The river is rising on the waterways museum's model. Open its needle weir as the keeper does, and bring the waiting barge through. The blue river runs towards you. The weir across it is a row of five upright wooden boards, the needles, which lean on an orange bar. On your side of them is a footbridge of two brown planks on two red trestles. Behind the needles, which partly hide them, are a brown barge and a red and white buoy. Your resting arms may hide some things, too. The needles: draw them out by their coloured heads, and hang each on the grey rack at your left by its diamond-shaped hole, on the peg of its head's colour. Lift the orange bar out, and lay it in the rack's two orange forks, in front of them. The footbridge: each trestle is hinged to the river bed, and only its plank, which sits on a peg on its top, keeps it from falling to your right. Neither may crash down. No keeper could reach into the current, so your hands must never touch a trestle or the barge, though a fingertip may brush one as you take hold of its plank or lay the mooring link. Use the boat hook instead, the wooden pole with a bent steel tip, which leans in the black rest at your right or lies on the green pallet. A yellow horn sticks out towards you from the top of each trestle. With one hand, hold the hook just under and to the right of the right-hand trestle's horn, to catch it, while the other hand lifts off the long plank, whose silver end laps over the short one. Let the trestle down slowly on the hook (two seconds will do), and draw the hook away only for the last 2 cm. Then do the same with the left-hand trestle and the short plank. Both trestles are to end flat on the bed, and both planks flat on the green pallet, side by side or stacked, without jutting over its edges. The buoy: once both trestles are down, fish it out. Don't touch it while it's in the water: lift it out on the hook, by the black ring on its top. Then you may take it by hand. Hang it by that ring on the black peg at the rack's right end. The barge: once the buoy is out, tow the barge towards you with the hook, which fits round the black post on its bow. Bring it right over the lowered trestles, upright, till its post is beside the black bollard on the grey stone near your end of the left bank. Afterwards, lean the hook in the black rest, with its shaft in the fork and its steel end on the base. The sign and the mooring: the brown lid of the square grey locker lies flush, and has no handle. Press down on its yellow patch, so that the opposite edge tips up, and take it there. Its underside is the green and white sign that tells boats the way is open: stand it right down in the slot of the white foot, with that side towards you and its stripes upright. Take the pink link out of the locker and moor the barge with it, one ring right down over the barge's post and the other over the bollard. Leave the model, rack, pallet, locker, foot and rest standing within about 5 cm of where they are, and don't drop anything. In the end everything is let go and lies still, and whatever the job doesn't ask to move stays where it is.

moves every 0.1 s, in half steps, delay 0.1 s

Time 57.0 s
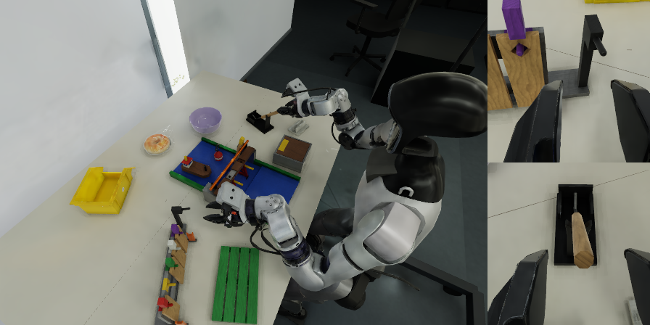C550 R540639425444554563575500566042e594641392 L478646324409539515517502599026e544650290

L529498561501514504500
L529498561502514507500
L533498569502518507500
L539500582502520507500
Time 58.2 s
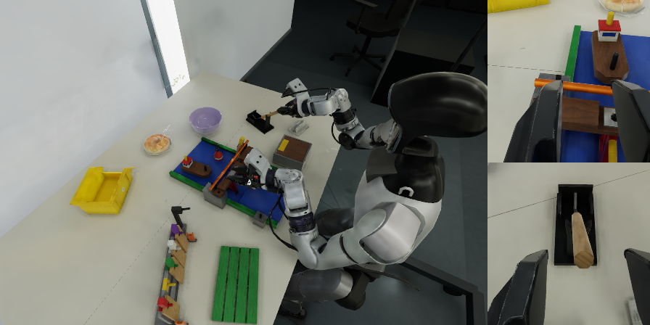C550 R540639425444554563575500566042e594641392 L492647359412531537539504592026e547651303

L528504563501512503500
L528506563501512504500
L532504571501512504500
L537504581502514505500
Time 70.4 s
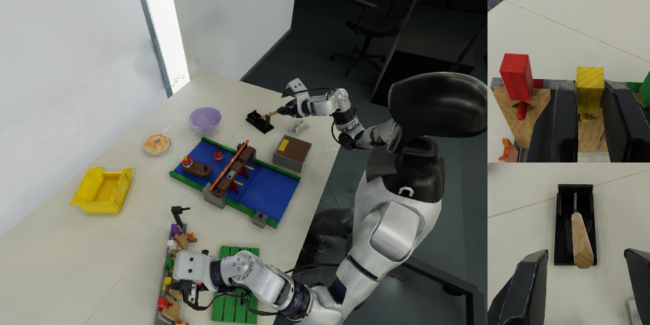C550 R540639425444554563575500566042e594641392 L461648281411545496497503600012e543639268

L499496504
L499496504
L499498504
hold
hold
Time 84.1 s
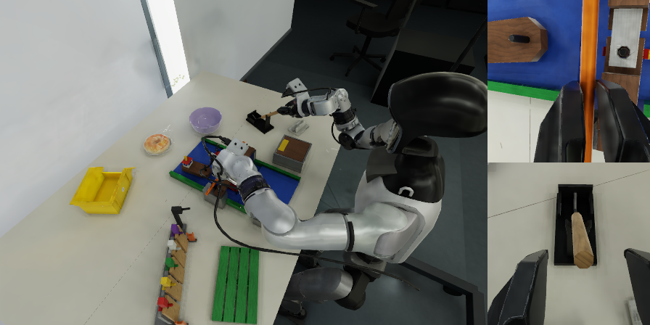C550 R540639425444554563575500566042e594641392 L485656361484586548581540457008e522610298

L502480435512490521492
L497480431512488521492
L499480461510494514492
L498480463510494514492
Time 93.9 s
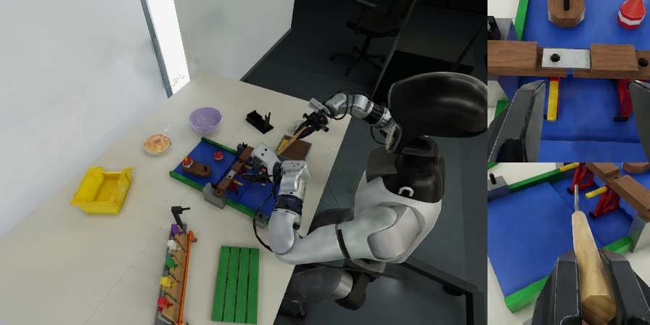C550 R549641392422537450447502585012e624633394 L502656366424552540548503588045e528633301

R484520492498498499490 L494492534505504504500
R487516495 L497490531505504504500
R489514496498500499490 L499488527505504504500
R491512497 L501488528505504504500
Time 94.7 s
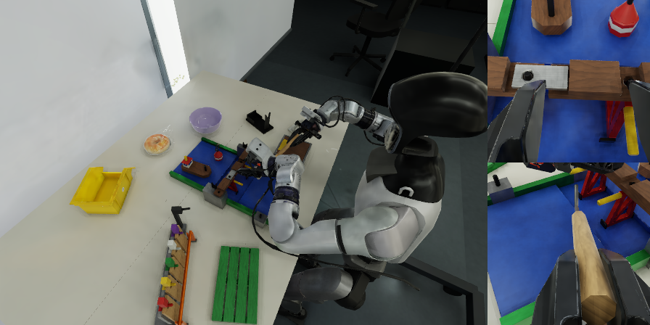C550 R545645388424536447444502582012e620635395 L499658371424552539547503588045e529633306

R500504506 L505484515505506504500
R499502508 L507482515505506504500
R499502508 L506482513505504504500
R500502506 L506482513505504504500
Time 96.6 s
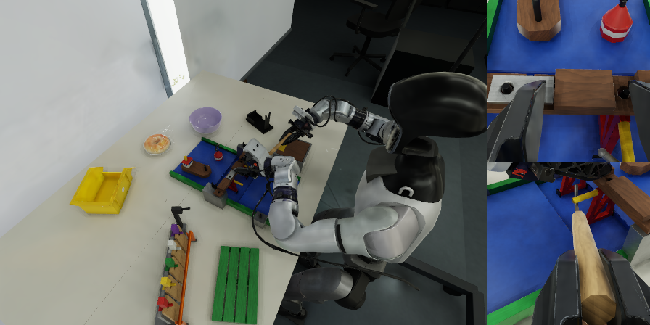C550 R539647392422537449446501584012e614636396 L497662375424549542550503587045e530634308

R496498501 L499508496
L501508496
L501508496
L501508496
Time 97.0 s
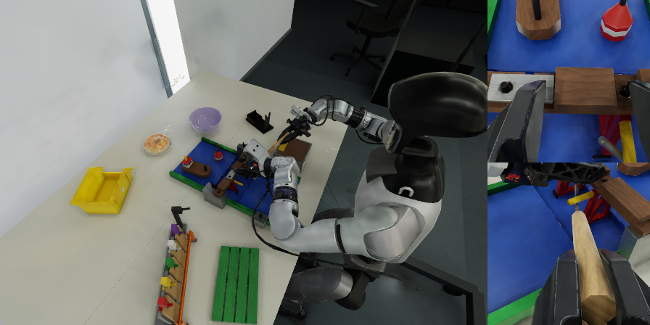C550 R538647393423538449446502584012e613636397 L497662375424550542550503587045e530634308

L501506498500498500460
L499504497500498500460
L498502499500498500466
L500502500500500500466
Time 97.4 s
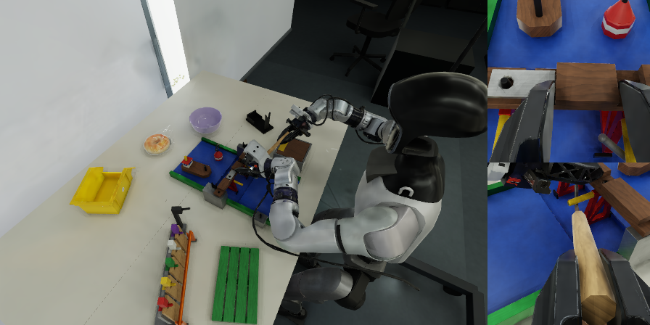C550 R538647393423538449445502584012e613635397 L497663375424549542549502587034e531635308

L501502498500500500466
L501496498
L500492500
L500488500
L500484500
L499476502
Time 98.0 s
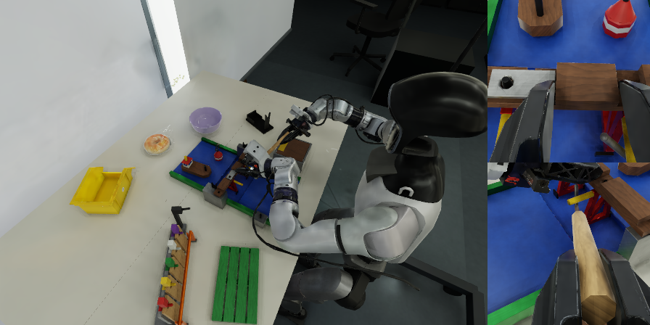C550 R538647393423538449445502584012e613635397 L497662374424550541549503587034e530634307

L499472502
L501472504
L499472504
L499472504
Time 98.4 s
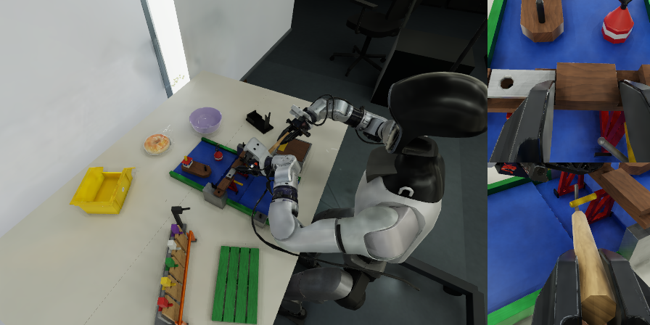C550 R538647393423538449445502584012e613635397 L497660374424550541549503587034e530633308

L499472502
L499478502
L499484502
L499488504
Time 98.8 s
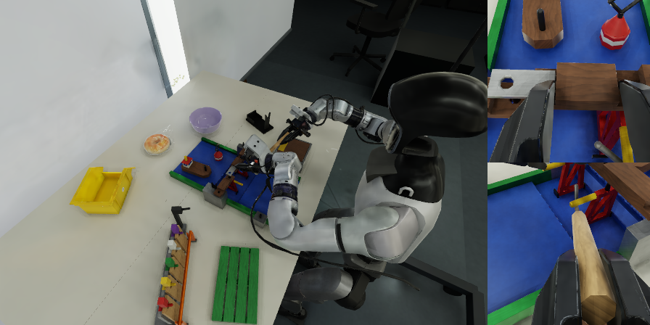C550 R538647393423538449445502584012e613635397 L497657374424550541549503587034e529632308

L497488503
L497490503
L499490504
L497492501
L500496500
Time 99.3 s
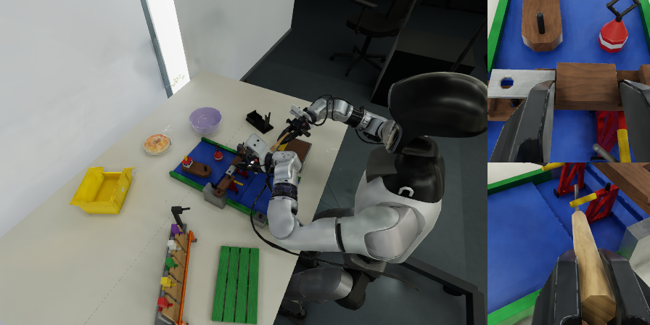C550 R538647393423538449445502584012e613635397 L497656374424550542549503587034e529632308

L500498500
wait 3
R501498503503500499490 L506498470
R502498505 L511494440
R504498508503498497490 L517492421
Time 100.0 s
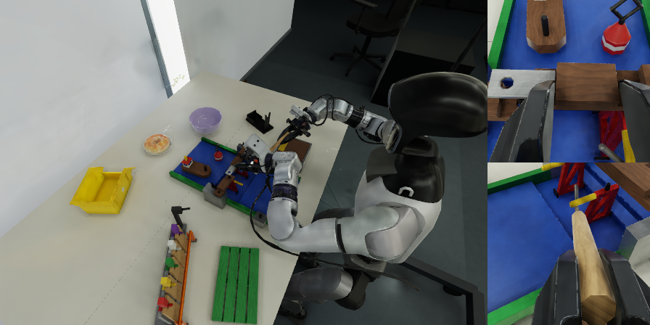C550 R538647393423539449445501584012e613635397 L497655371423549541548503587034e528632306

R502500505 L519494452
R504502508 L519496454
R502504505 L515498440
R504502508501500498490 L514500420
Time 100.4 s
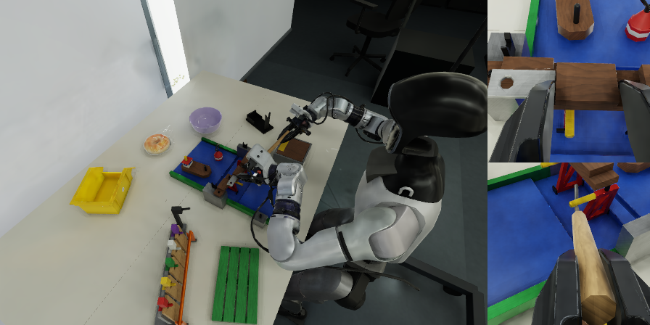C550 R538646394424540449444501583012e612634398 L499654360423549541549503587034e528632295

R502502507 L514498450
R504502508 L511500451503494497490
R504504508503500499490 L509504439501488496490
R504504508 L504508417499482497490
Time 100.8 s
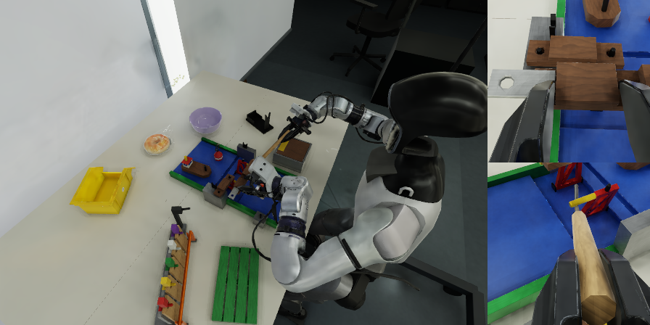C550 R539646395424541449444501583012e613634398 L500654349423549540547503588034e529632285

R504504508 L504502446501488498490
R504506508501502496490 L502502446502488501490
R504506508 L499506436502486501490
R505508510 L499510415500482500490
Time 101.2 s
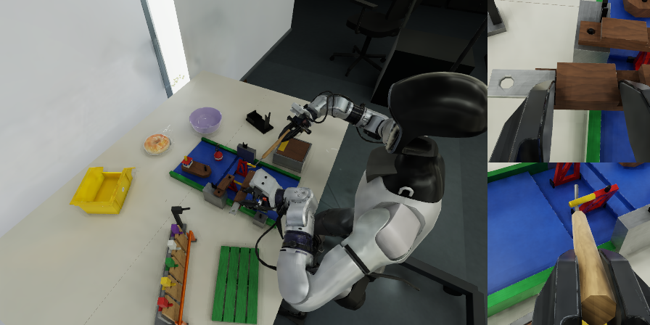C550 R539647396424542449444500583012e613634398 L500655337420550532539503592034e532631276

R504506508 L499502449504490501490
R504506508501500496490 L499502449504490501490
R504508508 L501506439503488499490
R504510508 L499508415500482500490
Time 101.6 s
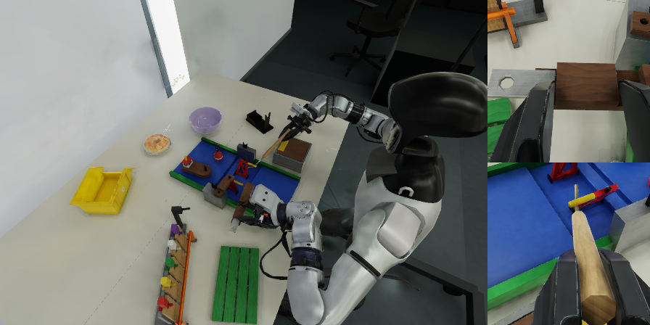C550 R539647397425543450445500583012e613633398 L500656326417550526531503595034e537628267

R502508505 L500502447502490501490
R501508504 L499502449504490501490
R501508504501500496490 L499506438504488501490
R502510505 L499508415500482500490
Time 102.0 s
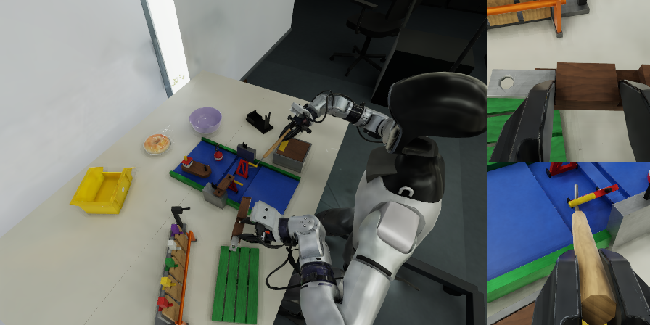C550 R540648398425544450445500583012e613633398 L499657314416550519523503597034e542622259

R501508503 L497500448504488501490
R503510503 L497500450504488501490
R503510503501500496490 L499510438504486501490
R501510503 L499516415498480499490
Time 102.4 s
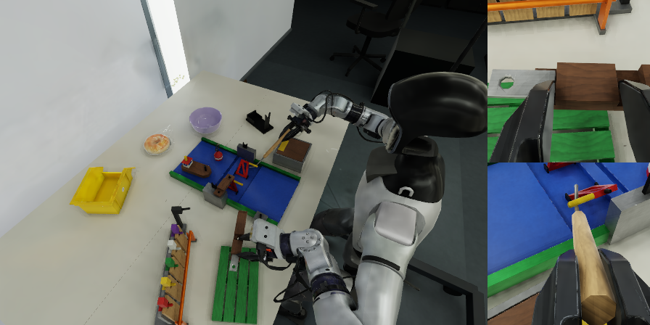C550 R540649399426545451445500583012e612633398 L499658302414550512514502599034e546613255

R501510503 L496508446502488501490
R502508501 L493518449502494501490
R502508501 L494536439
R502510501 L495550418
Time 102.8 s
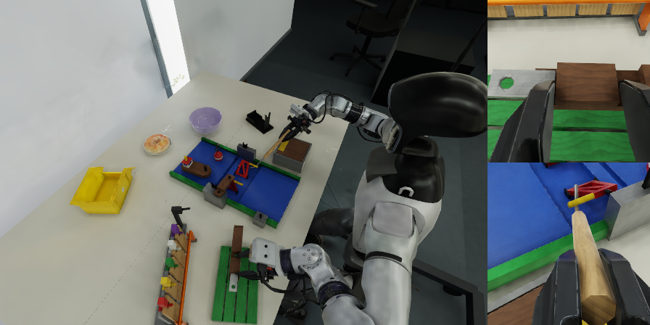C550 R540650399426546451445500583012e612633398 L498661290413550506508501600034e548606254

R502510501501500498490 L499534442
R502510501 L501520466
R502512501499500496490 L506512483
R502510501 L508514484495498496490
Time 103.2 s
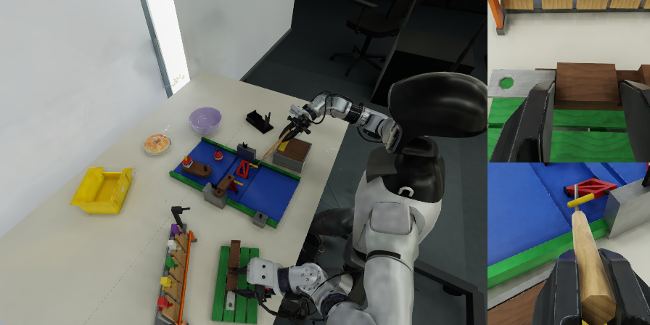C550 R540651399426546451445500583012e612633398 L496663285413548507508500600034e548605254

R502510501 L509514486495498496490
R503506497 L509514486495498496490
R506506496 L508510490
R512504491 L505506493
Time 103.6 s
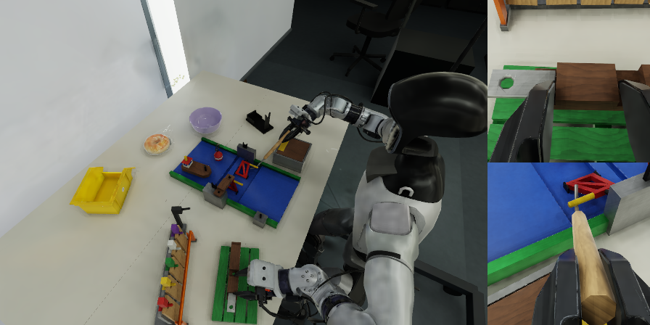C550 R540652399427547451444500583012e613633398 L497665284413549506507501600034e549605254

R519502490 L501504496
R519496490
R519492490
R521480478
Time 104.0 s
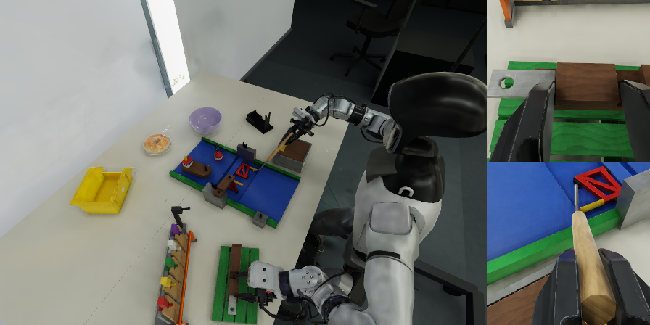C550 R543652398427548450444501583012e615633398 L497665283413549505507502600034e549605253

R525470464
R506468443496500505490
R483474428495500509490
R473482427493500508490
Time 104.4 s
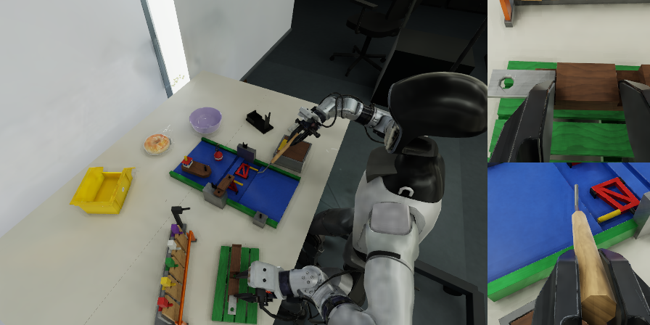C550 R545647389426545450444499583012e619633397 L497665283413549505507502600034e549605253

R482492445495500502490
R483502453496500501490
R482508460496500501490
R482510462
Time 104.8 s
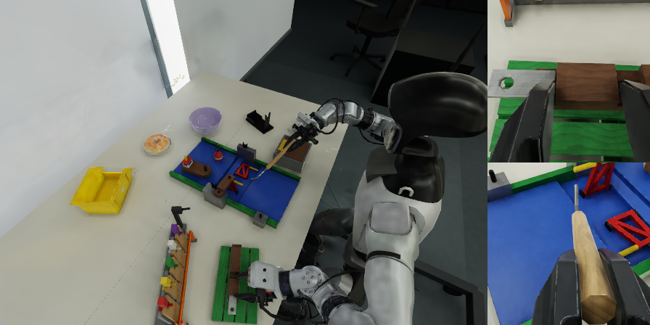C550 R541645381424541450444499583012e617636396 L497665283413550505507502600034e549605253

R486510467496500501490
R489510473
R491508478
R492506482498500499490
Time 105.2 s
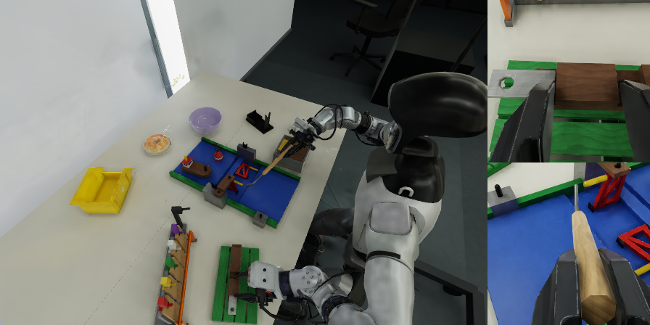C550 R538646377423540449445499583012e614638395 L497665283413550505507502600034e549605253

R492508482
R492508480
R492508480498498499490
R496506486
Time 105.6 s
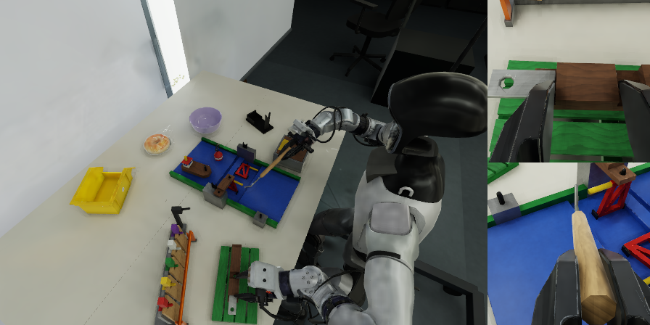C550 R536646374423539449445500583012e613639394 L497665283413550505507502600034e549605253

R499506491
R499506496
R499506496
R501506496
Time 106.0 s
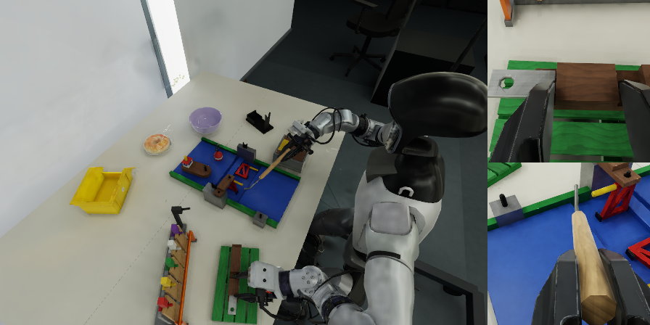C550 R536646373423539448444500583012e612639394 L497665283413550505507502600034e549605253

R501504496
R501504498
R501504498
hold
hold
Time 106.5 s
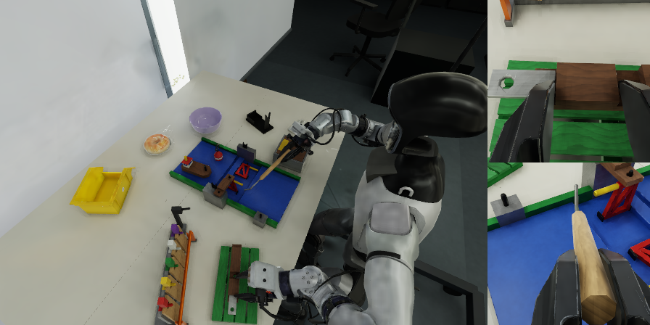C550 R536646373424539448444500583012e612639394 L497665283413550505507502600034e549606253

hold
L489516500
L478532503
L473542503498502499490
L474542501
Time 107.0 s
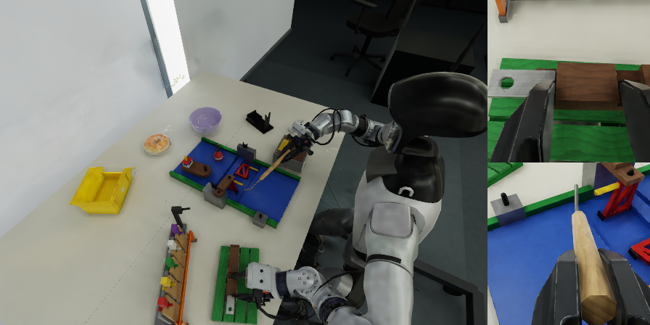C550 R536647373424539448444501583012e612639394 L495668284413549506507500600034e550610253

L484536498
L492528497
L496514499497502501514
L497504501499502502512
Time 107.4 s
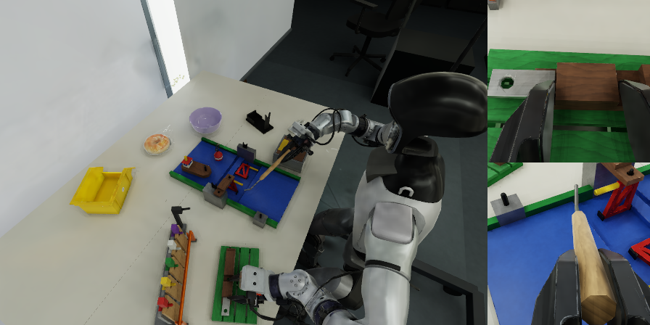C550 R536647373424539448444501583012e612639394 L493674284413550505507502600034e551616252

L500504500498502499510
hold
hold
hold
L502456507498502499513
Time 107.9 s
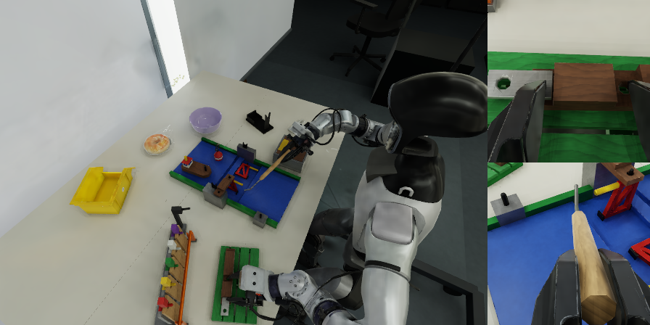C550 R536647373424539448444501583012e612639394 L493674284413549506508502600044e551615252

L503412516500504500513
L505406544504512501508
L506426572510516501500
L511450582509520499500
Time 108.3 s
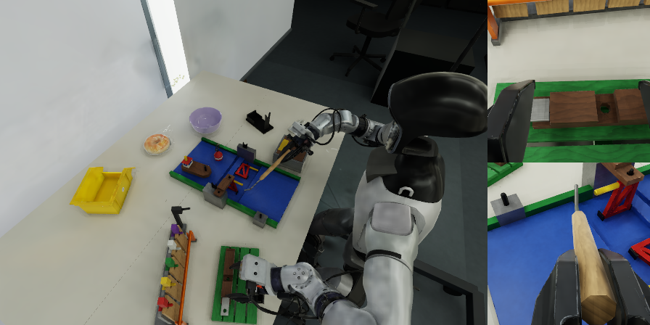C550 R536647373424539448444501583012e612639394 L494662289414550511515504599057e547603255

L507464558504516499500
L506472560504516501500
L506474568502518501500
L506468585504522501500
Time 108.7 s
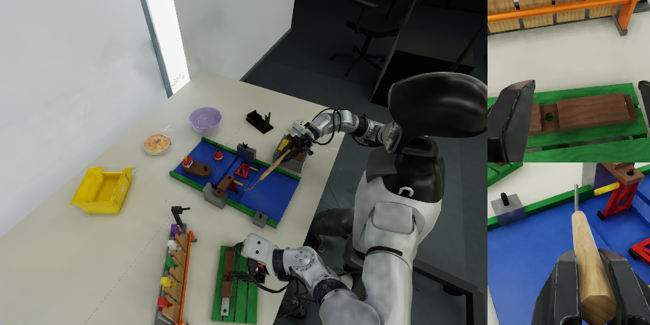C550 R536647373424539448444501583012e612639394 L495657301416550521525502597057e546603256

L506478560500516500500
L504486559500514500500
L501490568499512502500
L500488585499516502500
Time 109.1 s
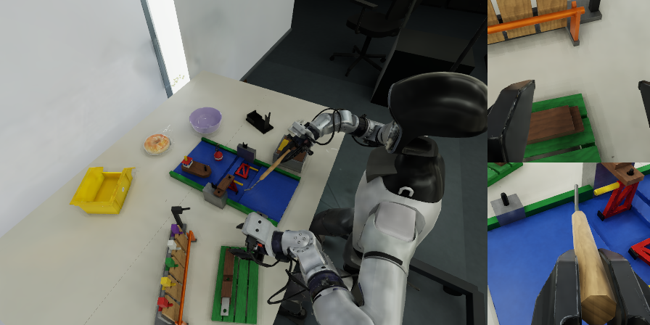C550 R536647373424539448444501583012e612639394 L495654311418549528533501594057e545609256

L500498553494510500500
L500502549492510499500
L497502561496510499500
L496496582500512500500
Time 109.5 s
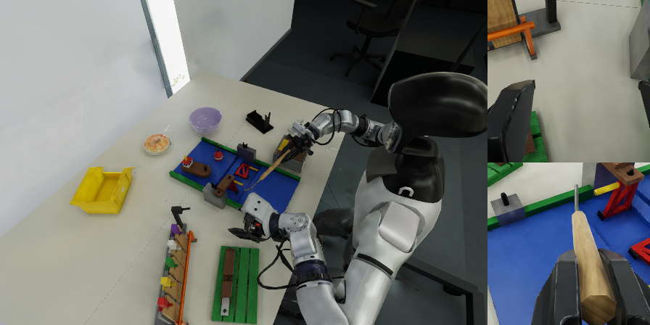C550 R536647373424539448444501583012e612639394 L495653324420549535541502591057e540620261

L498500552498508499500
L494504553498506499500
L487502561499506502500
L484500579501508503500
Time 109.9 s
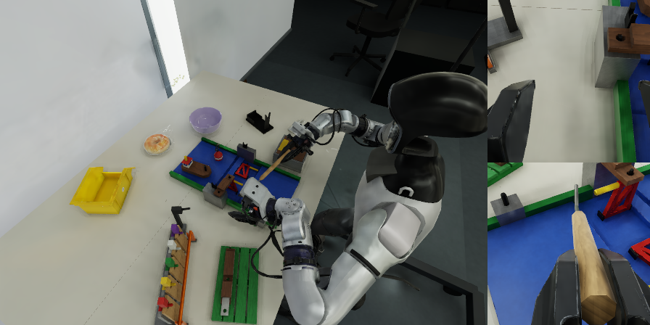C550 R536647373424539448444501583012e612639394 L495654336423551539546502589057e534627270

L486498552
L485500543
L482498538
L481496542
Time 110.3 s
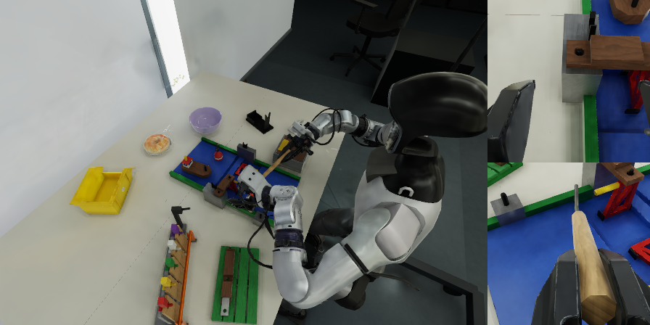C550 R536647373424539448444501583012e612639394 L493656347425552541549503587057e530632280

L482494534
L485490531
L487488525505502504500
L489486524505502504500
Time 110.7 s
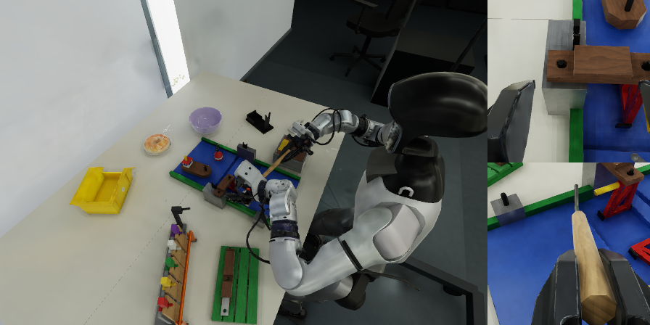C550 R536647373424539448444501583012e612639394 L491658350424552540548504587057e529633285

L489486524505502504500
L491484526507500505500
L489484524507500505500
L493482521507500505500
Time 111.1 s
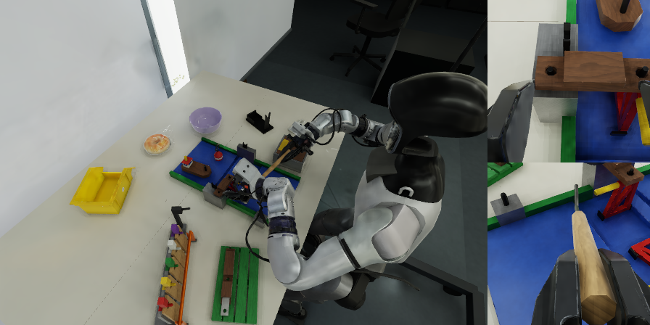C550 R536647373424539448444501583012e612639394 L490659353424552540549504587057e529633287

L493480514507500505500
L495478513507502505500
L496476511507502505500
L496478511505502504500
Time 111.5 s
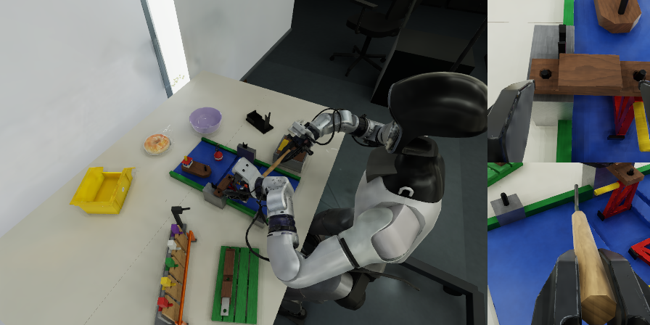C550 R536647373424539448444501583012e612639394 L490660354424552540549504587057e529634288

L497478509505500504500
L497484508
L499490504
L499490504
